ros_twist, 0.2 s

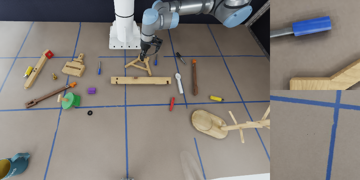R 459 -785 193, -7 1 -100, 11 -99 -2, 47. L 238 136 37, 0 0 -100, 91 -41 0, 58. Camera 807 5 703, -41 7 -91, 6 100 5

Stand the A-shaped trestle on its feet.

right_twist: {linear: {x: 0.000, y: 0.000, z: 0.000}, angular: {x: 0.00, y: 0.00, z: 0.00}}
right_gripper: {position: 0.036}
left_twist: {linear: {x: 0.001, y: -0.005, z: -0.029}, angular: {x: -0.02, y: -0.01, z: -0.01}}
left_gripper: {position: 0.058}
